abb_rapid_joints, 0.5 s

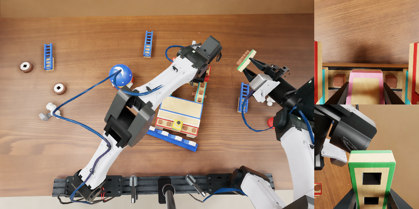R joints -24 68 35 19 -60 -65, 345 -245 269, 80 59 -12, 43 -41 80, 31. L joints -44 140 122 -54 -11 -27, 416 -110 71, 36 -9 -93, -26 -97 0, 31. Camera 61 29 780, 30 -1 -95, -2 -100 0
T_ROB_R: MoveAbsJ [-24.2,67.7,35.3,19.5,-60.2,-65.1], vmax, fine, tool0;
T_ROB_R: g_MoveTo 31.2;
T_ROB_L: MoveAbsJ [-44.1,140.4,122.5,-53.8,-11.0,-27.4], vmax, fine, tool0;
T_ROB_L: g_MoveTo 30.8;

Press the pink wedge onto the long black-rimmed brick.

T_ROB_R: g_MoveTo 0.0;
T_ROB_L: MoveAbsJ [-44.1,141.2,122.7,-54.6,-11.0,-27.5], vmax, fine, tool0;
T_ROB_L: g_MoveTo 0.0;
